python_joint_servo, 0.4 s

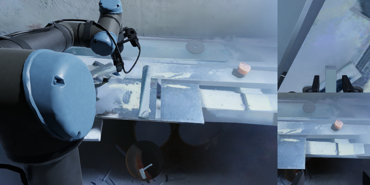R joints -73 -55 -111 -78 82 16, 379 -360 421, 47 -1 -88, -1 -100 1, 88. L joints -94 -121 -90 -59 93 61, 647 138 69, 0 2 -100, -90 -43 -1, 39. Camera 73 -2 762, 53 4 -85, 5 -100 -2
right.servo_j([-1.271, -0.964, -1.935, -1.367, 1.436, 0.274])
right.gripper.move(0.088)
left.servo_j([-1.635, -2.110, -1.567, -1.034, 1.620, 1.060])
left.gripper.move(0.039)

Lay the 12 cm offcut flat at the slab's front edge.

left.servo_j([-1.633, -2.115, -1.567, -1.035, 1.615, 1.057])
left.gripper.move(0.000)
